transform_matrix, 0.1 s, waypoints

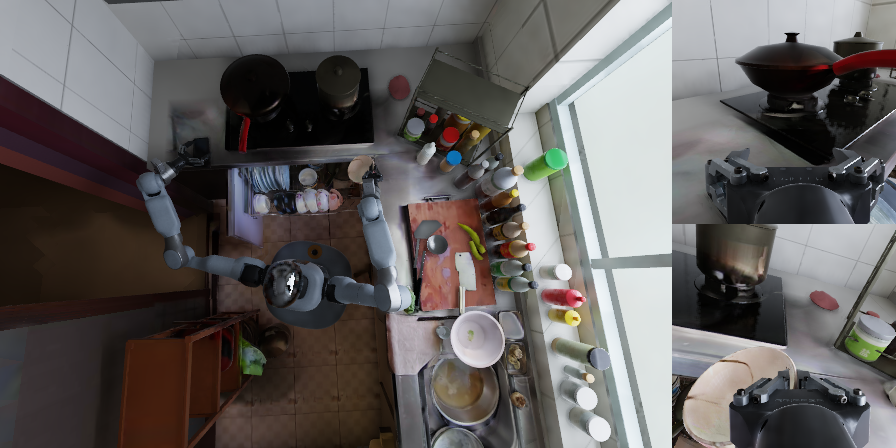R 606 -252 84, 86 5 -51, 21 -94 26, 9. L 545 569 71, 84 -47 -29, -48 -88 2, 102. Camera 62 -198 1366, 18 5 -98, 20 -98 -1
right matrix: 0.466 0.210 0.860 0.606 0.333 -0.942 0.049 -0.252 0.820 0.264 -0.508 0.084; gripper: 0.009
left matrix: 0.258 -0.482 0.837 0.545 -0.126 -0.876 -0.466 0.569 0.958 0.015 -0.287 0.071; gripper: 0.102

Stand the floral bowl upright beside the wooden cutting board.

right matrix: 0.461 0.106 0.881 0.646 0.008 -0.993 0.115 -0.336 0.888 -0.046 -0.458 0.114; gripper: 0.000
